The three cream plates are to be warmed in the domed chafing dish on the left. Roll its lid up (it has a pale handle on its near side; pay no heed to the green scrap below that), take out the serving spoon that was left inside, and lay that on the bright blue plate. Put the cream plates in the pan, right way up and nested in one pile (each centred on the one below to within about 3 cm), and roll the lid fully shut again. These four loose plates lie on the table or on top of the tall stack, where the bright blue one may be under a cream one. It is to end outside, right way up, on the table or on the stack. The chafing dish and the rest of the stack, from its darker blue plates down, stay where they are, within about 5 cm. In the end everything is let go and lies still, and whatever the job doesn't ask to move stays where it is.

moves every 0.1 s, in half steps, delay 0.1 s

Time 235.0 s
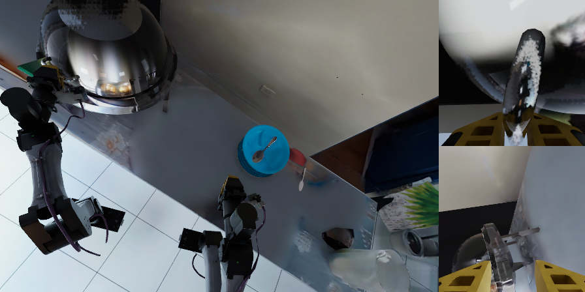C562 R557674295506538592497592462029 L415662369504500600498600500012

L519552475487516500500
L516556473485516501500
L517556475484516501500
L517556475482514502500
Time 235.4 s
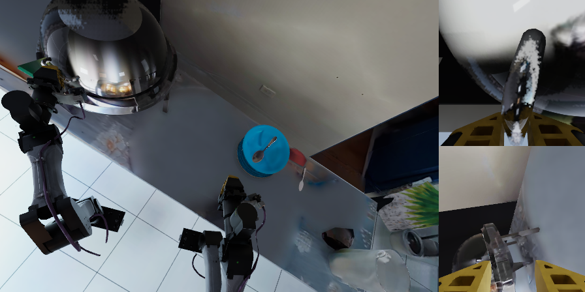C562 R557674295506538592497592462029 L415661369505497600499600503013

L517556475481514500500
L516556478479514501500
L516556478479514501500
L516556478479514501500
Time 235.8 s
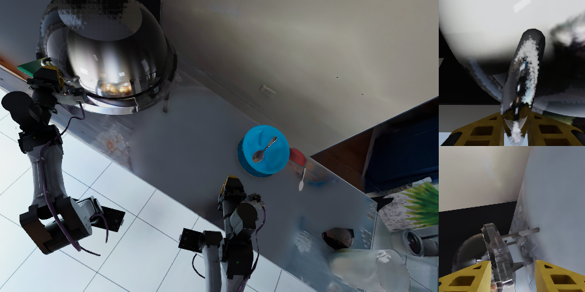C562 R557674295506538592497592462029 L415661369506497600499600504013

L516556478479512501500
L516556478479512501500
L519530483479512501538
L524504490479510501538
L518492460482508502523
L511466433493506504500
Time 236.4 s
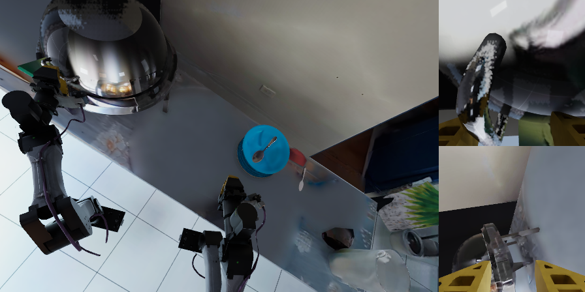C562 R557674295506538592497592462029 L416666369507505600500600495050

L507464411499504504500
L509466421501504504500
L515468432504506505500
L514470442504508507500
